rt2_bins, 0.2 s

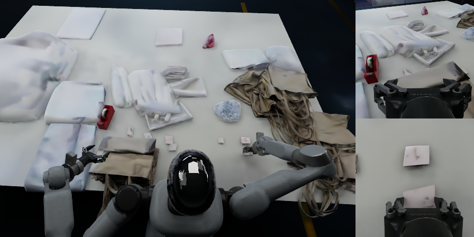R 428 -469 44, 24 -2 -97, -11 -99 -1, 66. L 295 467 320, 76 -30 -58, -37 -93 0, 102. Camera -155 41 1343, 55 1 -84, 3 -100 2

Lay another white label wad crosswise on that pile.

0 143 127 129 127 129 157 99 128 128 128 128 128 128 0
